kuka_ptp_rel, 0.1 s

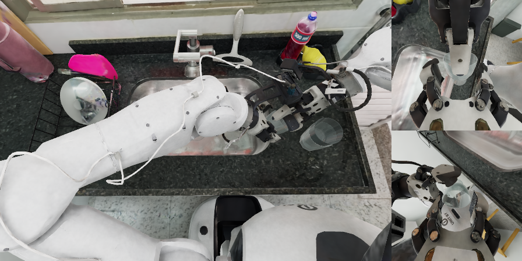R joints 44 -56 -34 -93 91 15 64, 343 1 414, -34 74 -58, 4 -60 -80, 66. L joints -55 -41 38 -122 -32 -16 -31, 337 17 399, 9 -71 -69, -94 -29 17, 80. Camera 144 200 924, 32 4 -95, 1 -100 -4

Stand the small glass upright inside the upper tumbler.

R: PTP_REL {A1 0.07, A2 0.11, A3 -0.04, A4 0.26, A5 -0.11, A6 -0.03, A7 0.15}
R: GRIP(25.7)
L: GRIP(80.9)
